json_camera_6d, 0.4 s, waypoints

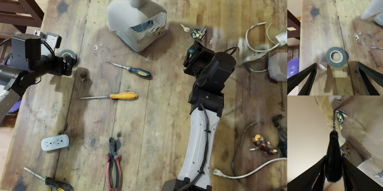R 176 -167 660, -9 -79 60, -45 57 69, 35. L -311 -139 706, 11 -39 91, 97 24 -2, 97. Camera 744, 4 -21 -98
{"right": {"position": [0.176, -0.167, 0.660], "rotation": [0.891, 0.207, 0.404, -0.445, 0.573, 0.688], "gripper": 0.035}, "left": {"position": [-0.311, -0.139, 0.706], "rotation": [0.210, -0.891, -0.403, 0.972, 0.236, -0.015], "gripper": 0.097}}

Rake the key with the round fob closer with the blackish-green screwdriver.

{"right": {"position": [0.158, -0.167, 0.659], "rotation": [0.879, 0.181, 0.442, -0.456, 0.591, 0.665], "gripper": 0.000}, "left": {"position": [-0.311, -0.139, 0.706], "rotation": [0.210, -0.891, -0.402, 0.972, 0.236, -0.015], "gripper": 0.097}}
